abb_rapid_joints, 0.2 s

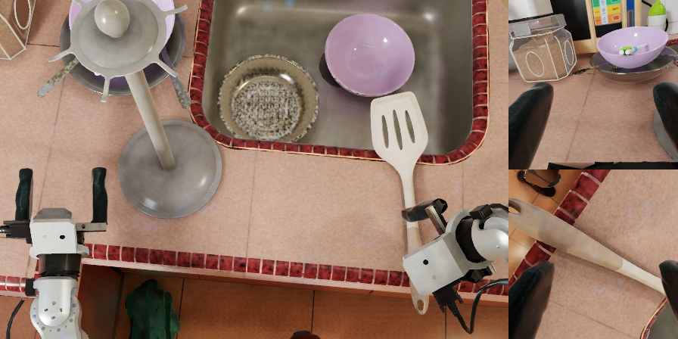R joints 21 -78 -13 3 1 -34 68, 184 -293 53, 21 29 -93, 92 28 29, 73. L joints -10 10 2 -1 -2 3 -15, 385 147 89, 98 -20 -1, -20 -97 -16, 73. Camera 72 -28 933, 29 -8 -95, -26 -97 0
T_ROB_R: MoveAbsJ [20.6,-78.4,-13.3,2.6,0.9,-34.1,68.1], vmax, fine, tool0;
T_ROB_R: g_MoveTo 72.8;
T_ROB_L: MoveAbsJ [-10.3,9.8,2.2,-0.6,-1.7,2.6,-14.5], vmax, fine, tool0;
T_ROB_L: g_MoveTo 72.8;

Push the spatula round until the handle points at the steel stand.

T_ROB_R: MoveAbsJ [17.1,-76.0,-8.5,4.2,-3.8,-32.8,65.4], vmax, fine, tool0;
